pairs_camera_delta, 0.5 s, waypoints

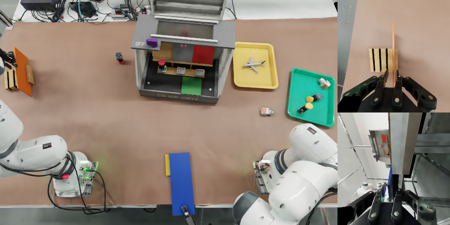R 76 476 934, -46 -85 25, 3 27 96, 32. L -889 -264 1067, 1 34 94, 94 -32 11, 26. Camera 1042, -1 -35 -94

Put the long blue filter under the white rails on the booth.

R: position x=+0 y=-2 z=+1 rotation rx=-1.1 ry=-1.5 rz=+0.1 grip=+1 | L: position x=+0 y=+0 z=+0
